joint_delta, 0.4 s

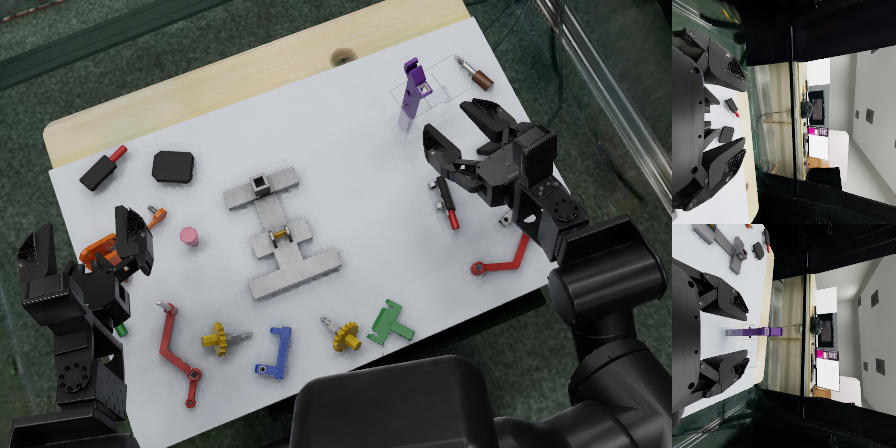R joints 19 -11 -20 -147 -17 53 15, 458 -286 146, 93 17 -32, 18 -98 0, 57. L joints -1 12 15 -156 33 77 7, 485 234 240, 95 -13 -28, -14 -99 1, 82. Camera 131 40 1046, 25 -12 -96, -39 -92 1

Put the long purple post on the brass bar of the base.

R499472526520457458439499
